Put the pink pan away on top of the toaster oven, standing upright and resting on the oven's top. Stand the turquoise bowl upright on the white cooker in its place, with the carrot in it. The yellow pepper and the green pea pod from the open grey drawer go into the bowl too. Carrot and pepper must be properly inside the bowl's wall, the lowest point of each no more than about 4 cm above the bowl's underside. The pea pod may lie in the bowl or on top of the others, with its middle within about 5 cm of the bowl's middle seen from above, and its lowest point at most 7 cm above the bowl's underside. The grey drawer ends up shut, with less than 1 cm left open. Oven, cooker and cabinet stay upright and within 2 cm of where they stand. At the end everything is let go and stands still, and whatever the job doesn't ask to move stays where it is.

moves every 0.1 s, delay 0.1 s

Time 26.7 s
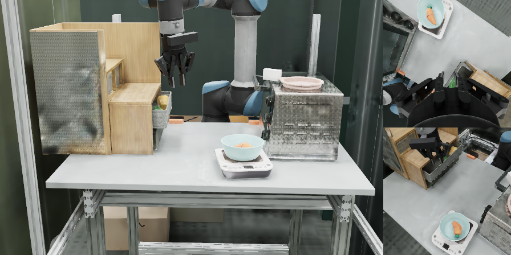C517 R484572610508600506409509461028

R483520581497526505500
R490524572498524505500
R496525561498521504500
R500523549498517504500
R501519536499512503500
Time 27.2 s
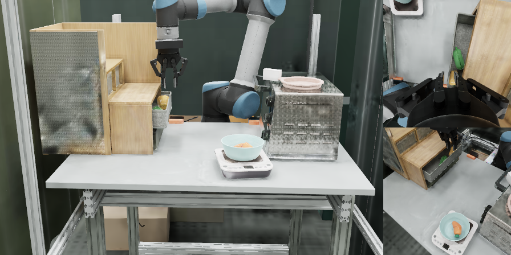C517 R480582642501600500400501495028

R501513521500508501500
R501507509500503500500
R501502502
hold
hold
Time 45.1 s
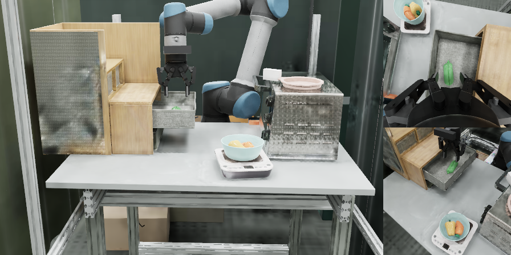C517 R486589626503598479401500487054

R502519499503496500500
R501519499503496500500
R502515500502497500500
R501515500501498500489
R501516501500500500489
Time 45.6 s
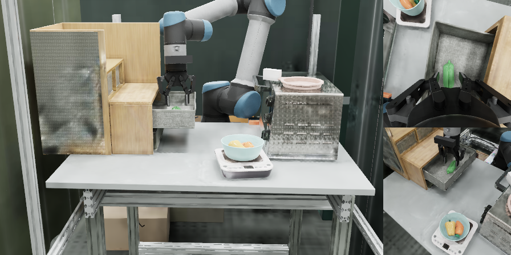C517 R486595626503598482402500482054

R501518500500500500490
R501513500
R501509500
R501505501501500500460
R501504501501500500460
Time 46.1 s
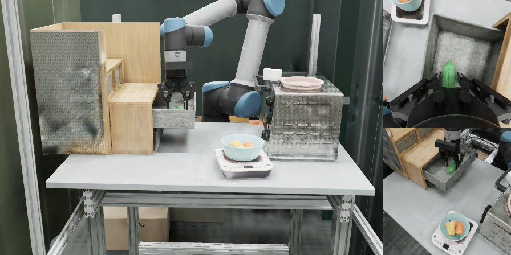C517 R486600626503598482402500482039

R501502501501500500460
R501502500500500499466
R501502500500500499466
R501502500500500499466
R501502501
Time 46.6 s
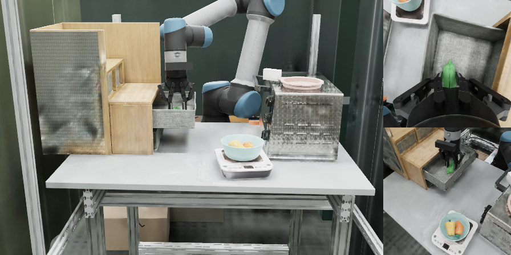C517 R487600626503598482402500482035

R501502501
R501502501
R501502501
R501480501
R501457501
R519447494500492500490
R537454486500483500490
R550459481500477500490
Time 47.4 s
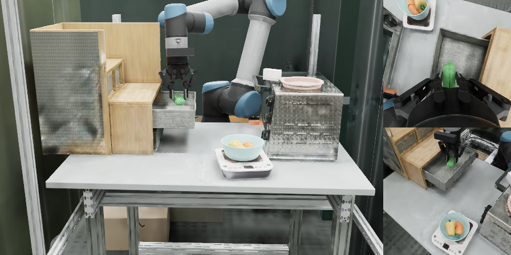C517 R495583623506598484405501470035

R549457480500477500490
R531473488500485500490
R514488494500493500490
hold
hold
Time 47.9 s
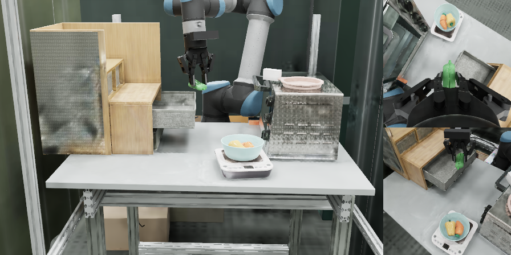C517 R505574619508598485411501454035

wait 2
R501500492499499500490
R505503471499495500490
R514510442500490500490
R528520416500485500490
R544531401500483500490
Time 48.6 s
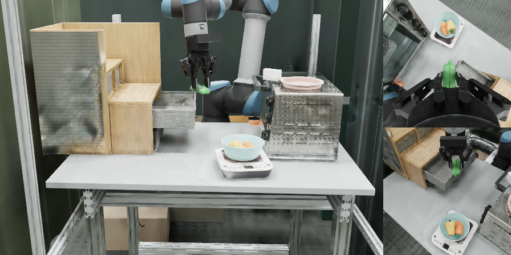C517 R511579597511598486418501443035

R559541399500482500490
R568547409500483500490
R565545429500486500490
R546533456500491500490
R522515480500496501490
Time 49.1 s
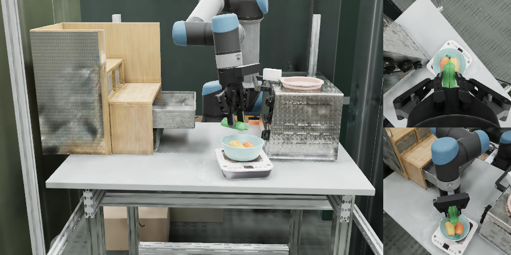C517 R536596564513598488432501427035

R505504495
hold
hold
hold
R500506500
R500512500
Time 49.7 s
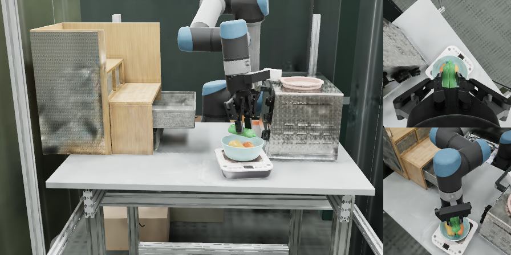C517 R537597563513599488433500426035

R500512500
R500508501
R500504501500500499514
R500504501500500499511
R500502501500500500511
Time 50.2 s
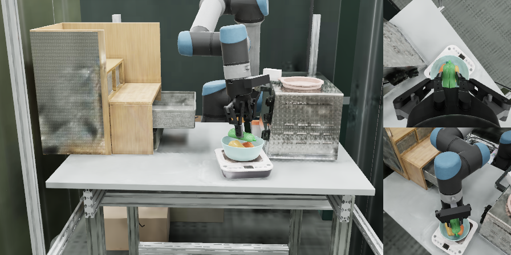C517 R537600563513598488433500426042

R500502501501500500507
R500492501
R500482501
R489468518502503508500
R479461535505505516500
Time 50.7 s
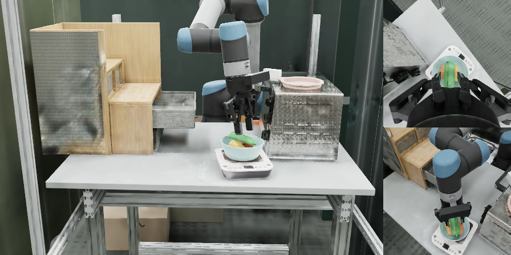C517 R535594566508599490431499427046

R482471530504504514500
R493487512502501506500
hold
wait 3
R493501509500501502500
R478508532502502506500
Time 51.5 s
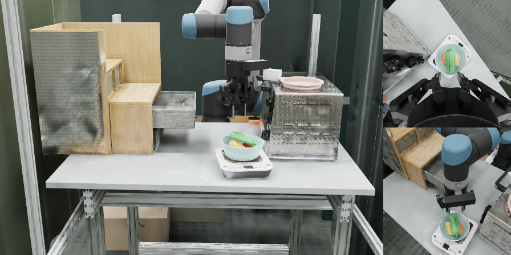C517 R531589574498600493430494429046

R461518561503504511500
R452525580505504514500
R456524579505504514500
R470517557504503510500
R486508528502502505500
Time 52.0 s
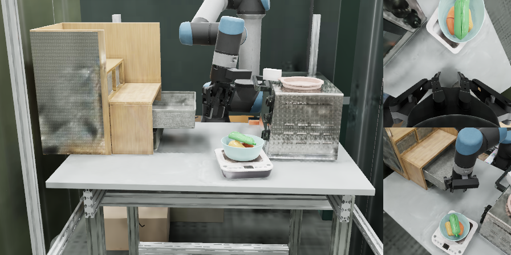C517 R515598602480598501428486432046

R496502508
hold
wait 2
R493501501500500502500
R487501501500500503500
R483500501500500505500
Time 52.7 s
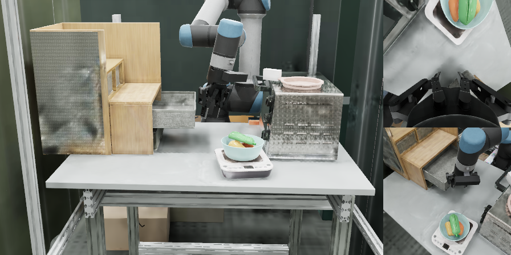C517 R511598604477597501428483432046

R483500501500500505500
R483501501500500505500
R483502501500500504500
R483502501501500504500
R482501501501500505500
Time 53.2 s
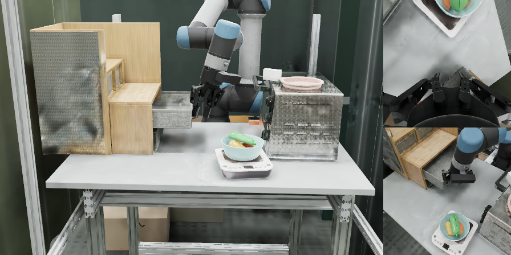C517 R503598604470595501430478432046

R487501501501500504500
R487501501500500504500
R486502501500500504500
R482502501500500505500
R483502501501500505500
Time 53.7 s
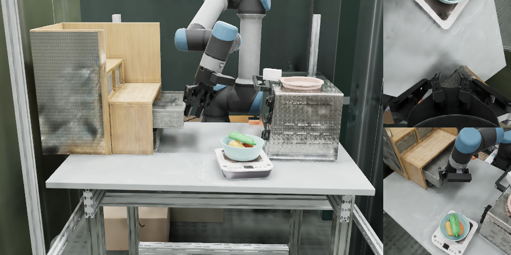C517 R497598605463593501431474432046

R483502501501500504500
R483502501501500504500
R482502501500500505500
R482502501501500505500
R487502501501500504500
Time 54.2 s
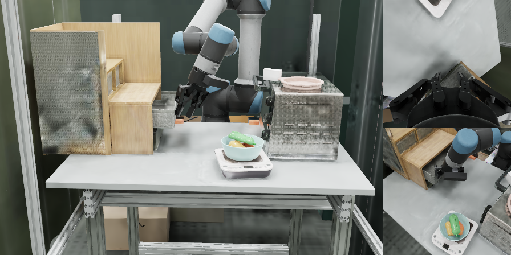C517 R489598605456590501434469432046

R487502501501500503500
R486501501500500504500
R483502501500500505500
R483502501500500505500
R483502501501501505500
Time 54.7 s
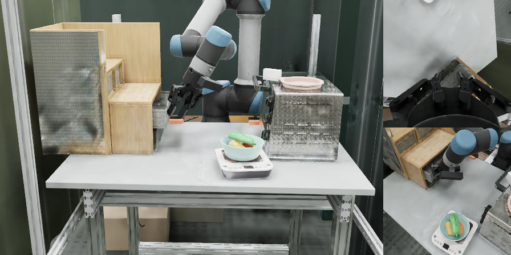C517 R483598605450587501436464432046

R482502501501501504500
R483502501501500505500
R482501501500500505500
R488501501500500504500
R491502501
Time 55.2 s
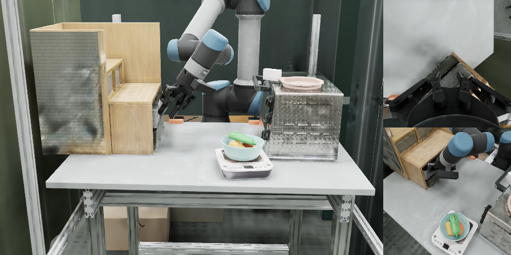C517 R476598605444583502438460432046

R494502501
R496502501
R499502501
R515490500
R529478499
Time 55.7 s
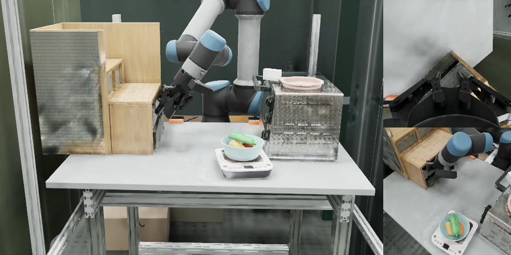C517 R478596606444583502438460432046

R533469499500500500520
R526468499500500500520
R521468499500500500539
R520467498500500500527
R513479499500500500519
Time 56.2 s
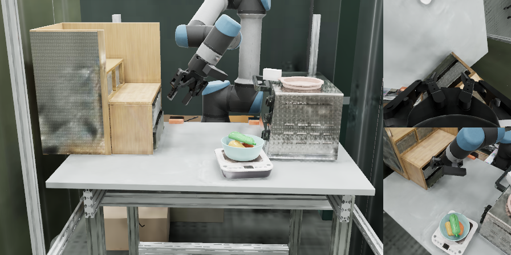C517 R489582605444583503438461432079

R506490499500500500512
hold
hold
hold
hold
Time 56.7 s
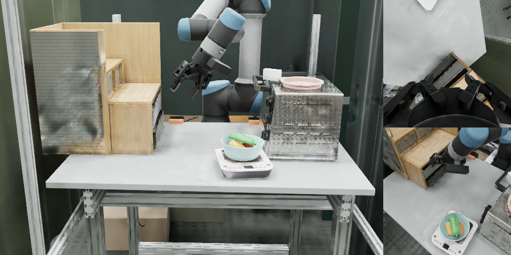C517 R490581605444583503438461432085

hold
hold
hold
hold
hold
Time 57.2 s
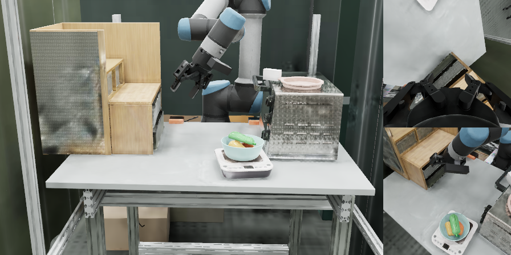C517 R490581605444583502438461432085

hold
hold
hold
hold
hold
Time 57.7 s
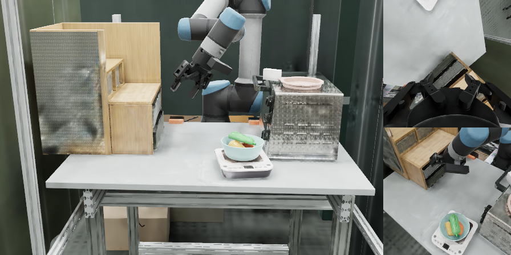C517 R490581605444583502438461432085

done
